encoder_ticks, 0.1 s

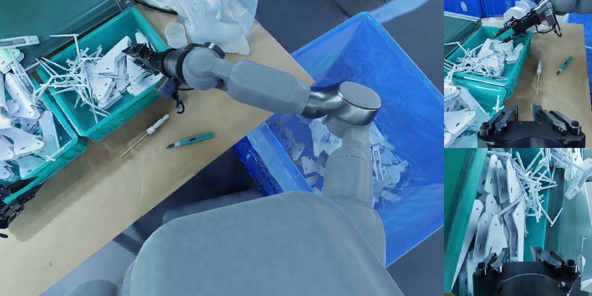R joints 2 61 -42 93 -25 -12 -33, 624 130 78, 59 65 -48, 33 35 87, 33. L joints 27 50 34 -120 -84 -11 53, 290 361 181, 51 -57 -64, -75 -67 0, 21. Camera 109 -25 857, 23 -6 -97, -23 -97 0
2069,2745,1567,3104,1763,1911,1672,33,2352,2614,2438,679,1091,1918,2648,21

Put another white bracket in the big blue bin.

2068,2773,1559,3070,1752,1914,1686,20,2352,2614,2438,679,1091,1918,2648,22
